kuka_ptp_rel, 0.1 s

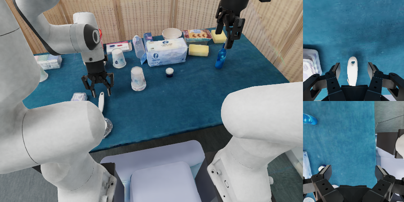R joints 1 -41 0 -154 1 111 46, 323 -245 306, -3 1 -100, -100 1 3, 85. L joints 10 17 -12 -139 2 132 -49, 379 224 40, -40 -2 -92, 0 -100 2, 55. Camera -201 38 664, 63 -4 -78, -10 -99 -3

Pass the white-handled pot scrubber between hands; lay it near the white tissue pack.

L: PTP_REL {A1 -0.02, A2 0.22, A3 0.04, A4 -0.14, A5 0.09, A6 0.38, A7 -0.05}
L: GRIP(55.0)
